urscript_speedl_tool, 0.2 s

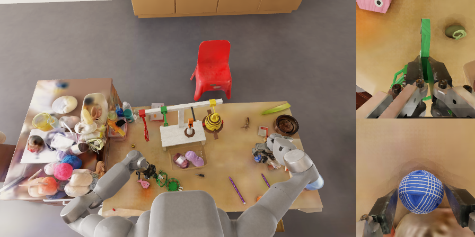R 539 1419 426, 0 100 0, -4 0 100, 60. L -151 1379 288, 29 95 -12, 39 0 92, 8. Camera 1451, -1 89 46, 100 1 0

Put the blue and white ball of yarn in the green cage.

speedl(in_tool([0.000, 0.000, 0.000, 0.00, 0.00, 0.00]), a=5) # right
rq_move(117) # right
speedl(in_tool([0.000, 0.000, 0.000, 0.00, 0.00, 0.00]), a=5) # left
rq_move(255) # left
